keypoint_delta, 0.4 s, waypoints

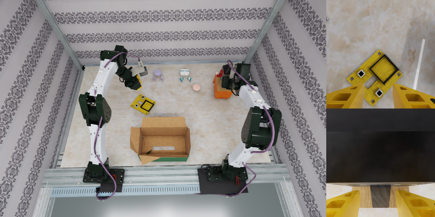R 356 803 623, 3 73 69, 100 1 -5, 37. L -138 772 586, 55 84 2, 26 -14 -96, 29. Camera 956, -1 87 49, 100 1 0

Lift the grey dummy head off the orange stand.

R499498502508498501499498499 L500500500501499496499501504
